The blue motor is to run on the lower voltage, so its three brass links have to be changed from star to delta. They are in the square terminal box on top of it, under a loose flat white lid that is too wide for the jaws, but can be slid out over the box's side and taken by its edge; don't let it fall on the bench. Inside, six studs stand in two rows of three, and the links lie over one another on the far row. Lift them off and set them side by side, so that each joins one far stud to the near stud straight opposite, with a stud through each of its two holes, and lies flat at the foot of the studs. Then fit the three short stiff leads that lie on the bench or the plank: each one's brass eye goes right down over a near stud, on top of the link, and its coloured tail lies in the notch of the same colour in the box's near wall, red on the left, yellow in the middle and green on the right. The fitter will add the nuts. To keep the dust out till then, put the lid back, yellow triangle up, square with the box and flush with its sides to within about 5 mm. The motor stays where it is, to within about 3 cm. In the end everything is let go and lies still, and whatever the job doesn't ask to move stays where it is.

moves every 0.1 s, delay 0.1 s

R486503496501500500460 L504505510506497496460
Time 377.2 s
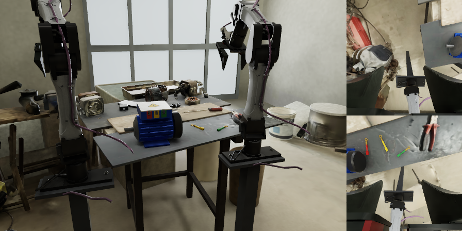C519 R566547549484588544596503527087 L394546500486588545596501529087

R472507493501500501460 L508509521513494492460
R462508489502501501460 L514512525517493487461
R461503486505503502460 L520508524519492484482
R463501485506505502460 L524506523520493482490
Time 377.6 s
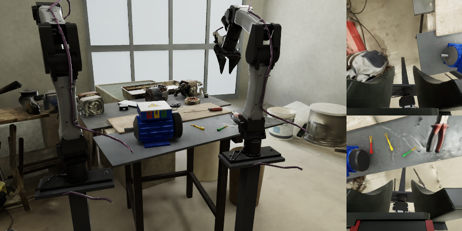C519 R555552547482589542595504532020 L395551509489582556593489534031

R464501486506506502480 L525506523520494480500
R464503487505507502500 L527507521519495478500
R464504488504507502500 L529507521518496477500
R465504489505507502500 L530506519517498476500
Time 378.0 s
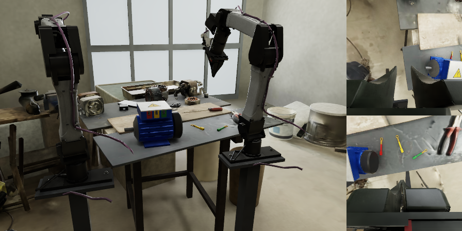C519 R541555543481588544594504533000 L399556518497569572587466536031

R465503490505507502500 L531505518517499476500
R465504490505507502500 L533505516516501475500
R464505491505507502500 L534505513514503474500
R463508492504507502500 L536505511513505473500
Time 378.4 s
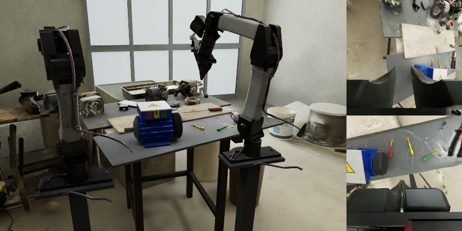C519 R527556538479585548594505533000 L406560525508554584577443530031

R463510493503507501500 L537505509512507473500
R463511494503507501500 L539505505510509473500
R462510494504506501500 L539504502509510472500
R461508494505506502500 L539504498507512472500
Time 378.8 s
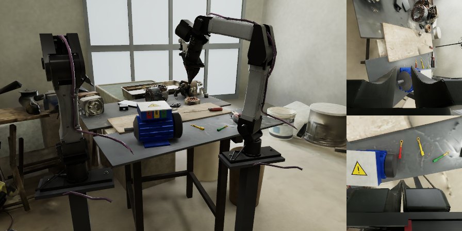C519 R516560535480585548595504532000 L413564529522540589564425518031

R460506494505506502500 L539506496505514472500
R460505495506506503500 L540509493502516473500
R459503497507506505500 L540513491499517473500
R471505500506505505500 L539513487497519474500
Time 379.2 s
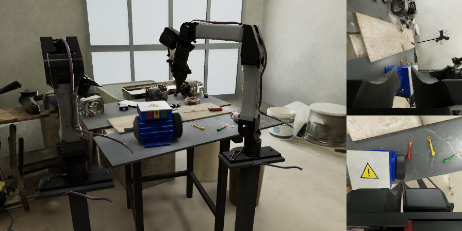C519 R502567530482585550595502531000 L424567530542521588543410501031

R483509503505505504500 L537512484496520474500
R493505504504504503500 L536512481494521476500
R499505501503503500500 L537513478492522477500
R499500500503502501500 L534512477491522480500
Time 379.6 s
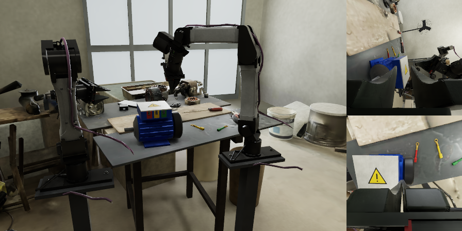C519 R498570531480583552596505528000 L434571527561509579522403494031

R498498501503502501500 L530511477490521483500
R499497500502502501500 L524509479491518486500
R499496501502502501500 L516504484493513490500
R499496501 L513504486493511493500
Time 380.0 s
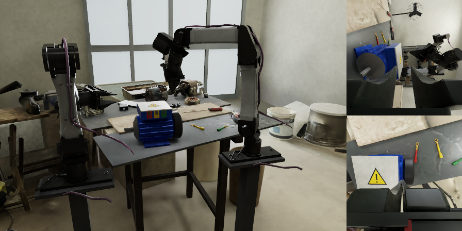C519 R498570531481582553596505528000 L441574522574504567507400497031

R499497501 L512503487495510494500
R499497500 L512504488497510496500
R499497500 L511505489496509496500
R499497500 L510504489497509496500
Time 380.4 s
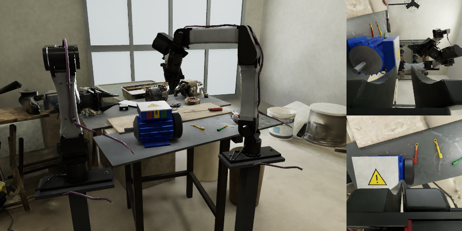C519 R498570531481582554596504527000 L444575519579503561503400501031

R499497500 L510504490498508496500
R499498500 L510505490496508496500
R499498500 L508505491495506497500
R499498500 L505502493497505498500
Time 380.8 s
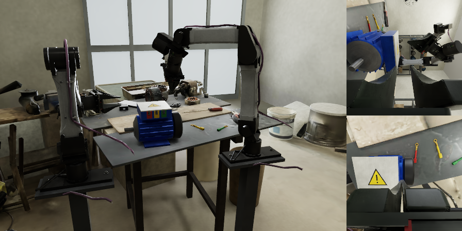C519 R498570531481582554596504527000 L446576518583501556500400502031

R499498500 L503501495499503499500
R499498500 L503501496
R499498500 L502501497
R499498501 L502501497
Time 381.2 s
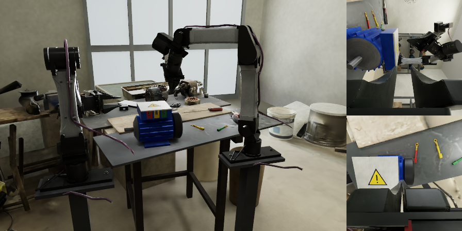C519 R497570531481582554596504527000 L446575517583501555499400503031

R499498500 L502501498
L502501499
hold
hold
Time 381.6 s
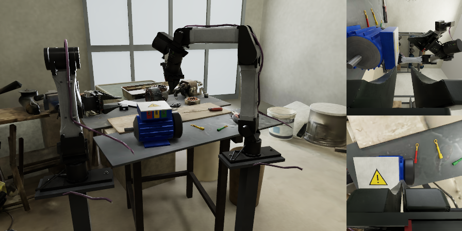C519 R497569531481582555596505527000 L447576516584501554499400503031

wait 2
R500505499500500499500 L512507504
R499510498499500498500 L523514507500501500500
R499513498499500497500 L526517510
R499519497498500496500 L522514513498498500500
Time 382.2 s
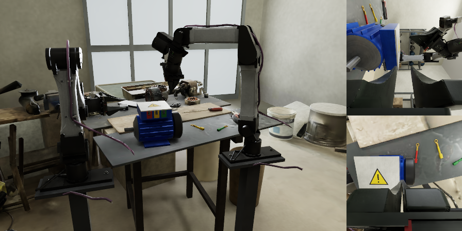C519 R497569531480581555596505527000 L454579516587500549499400503031

R500523497497500494500 L518508513499496500500
R501526497497500493500 L513504512501496500500
R503527498497501493500 L510501512502496501500
R504526498497501493500 L508500512501496500500
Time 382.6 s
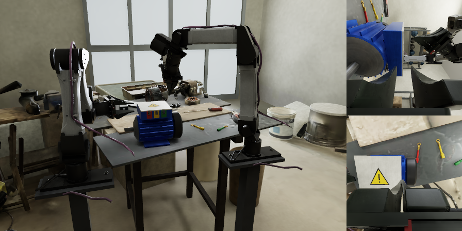C519 R496572530481582554596504528000 L460582518587501549499400504031

R504524500497501493500 L507499512501496500500
R504523500497501494500 L505498512501496501500
R504523499497501494500 L502497511502496501500
R505524499497501493500 L499495510503496501500
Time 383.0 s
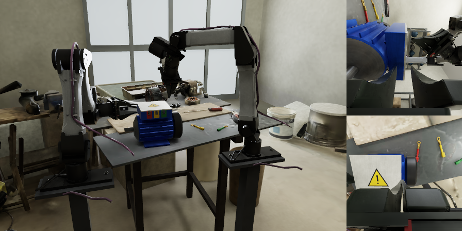C519 R495574530483583553596502528000 L463583518587502549499400507031

R505524499497501493500 L498494510504497501500
R505524499497501493500 L498494509504497501500
R505523499497501493500 L498494508504497501500
R506521499498500494500 L498494508504498501500
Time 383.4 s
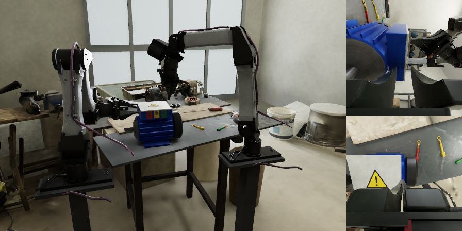C519 R495576530485584552596501527000 L463584519587502550499400507031

R506519499498500494500 L498494507504498501500
R506517499498500495500 L499494506504499501500
R506516499498500495500 L499496504
R506516499498500495500 L499497502
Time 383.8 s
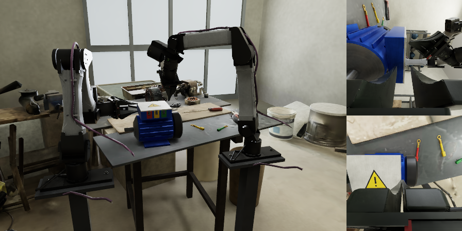C519 R495577530485584552596500527000 L462583520586502551500400504031

R506516499498500495500 L500498501
R504513499499500496500
R503508500
R502504501
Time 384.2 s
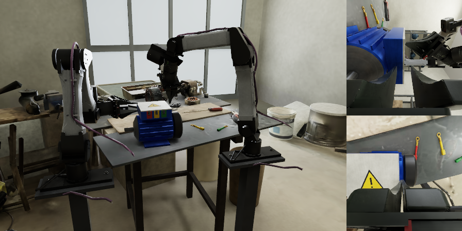C519 R496580529489586550596497527000 L462582521586501551500400503031

hold
hold
hold
hold
R500500500500500500540
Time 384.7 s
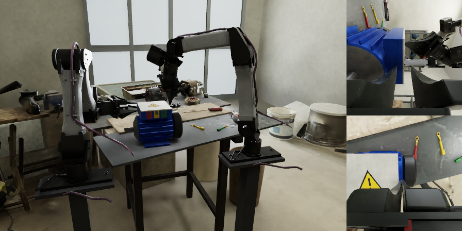C519 R496581530489586550596496527000 L462582521586501551500400503031

R500500500500500500540
R500499500500500500540
R499500499499500500527
R499500499499500501521
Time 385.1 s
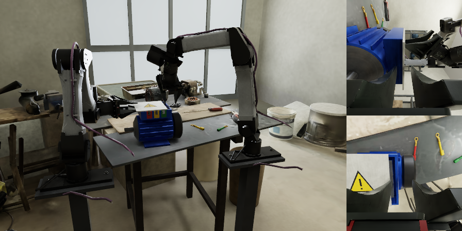C519 R497581530489585551596495527057 L462582521586502551500400503031

R499500499499500501508
hold
hold
hold
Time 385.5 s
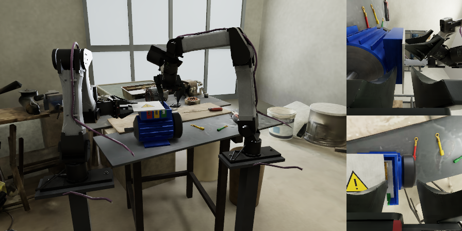C519 R497581530489585551596496528065 L462582521586501551500400503031

hold
hold
hold
hold
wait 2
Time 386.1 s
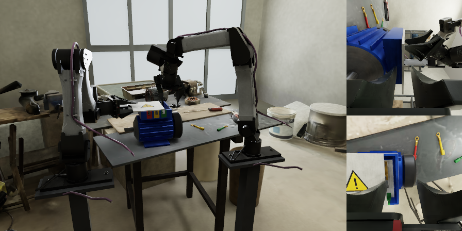C519 R497581530489586550596496528065 L462582521586501551500400503031

hold
L500500500500500500470
L500500500500500500470
L500500500500500500488
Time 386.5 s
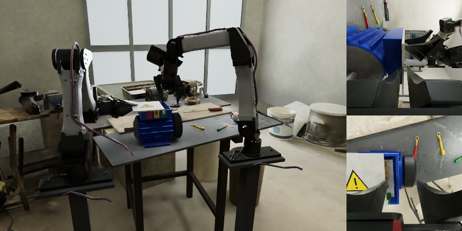C519 R497581530489586550596496528065 L462582521586501551500400503004

hold
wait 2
R500487500502501504500 L500493500
R500475500504501507500 L500485500
R500464500505501510500 L495481502500498499497
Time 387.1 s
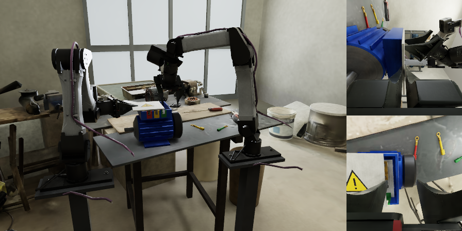C519 R497580530489586550596497527065 L462581521586503552500400506004

R500454500507500513500 L489478505503496500497
R500454501507500513500 L476483510502492500497
R499457501506500512500 L464489514502488500497
R499465502505500509500 L465493514502489500497
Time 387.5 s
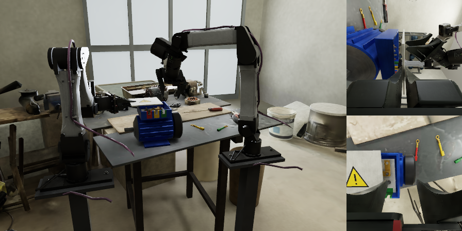C519 R497572529481582554596504527065 L457577522582502557500400505004

R496476501505493507460 L464495513502489500497
R495482500505486505460 L462495512502488500497
R497486498504484503477 L465496510501489500497
R501494495503481499500 L464496508501489500497
